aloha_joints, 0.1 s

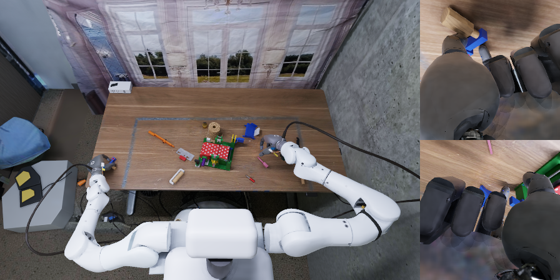R joints 99 -88 -175 -136 10 -35 17, 460 -236 192, -14 16 -98, -95 26 18, 27, tips -65 -142 233, -61 -175 232, -26 -135 139, -12 -144 129, 5 -151 122. L joints 85 62 -6 -89 0 16 10, 469 594 12, 26 -17 -95, 55 83 0, 23, tips -68 152 218, -67 183 217, -32 147 125, -13 153 117, 9 153 118. Camera -107 31 1335, 48 0 -88, 1 -100 1
[1.483, 1.082, -0.110, -1.545, -0.008, 0.282, 0.179, 0.24, -0.068, 0.152, 0.218, -0.067, 0.183, 0.217, -0.032, 0.147, 0.125, -0.013, 0.153, 0.117, 0.009, 0.153, 0.118, 1.719, -1.541, -3.054, -2.382, 0.167, -0.612, 0.288, 0.29, -0.065, -0.142, 0.233, -0.061, -0.175, 0.232, -0.026, -0.135, 0.139, -0.012, -0.144, 0.129, 0.005, -0.151, 0.122]

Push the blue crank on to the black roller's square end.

[1.478, 1.078, -0.098, -1.534, -0.001, 0.267, 0.183, 0.00, -0.063, 0.159, 0.215, -0.064, 0.175, 0.215, -0.032, 0.147, 0.125, -0.013, 0.153, 0.117, 0.009, 0.153, 0.118, 1.719, -1.541, -3.054, -2.382, 0.167, -0.612, 0.288, 0.31, -0.065, -0.142, 0.233, -0.061, -0.175, 0.232, -0.026, -0.135, 0.139, -0.012, -0.144, 0.129, 0.005, -0.151, 0.122]
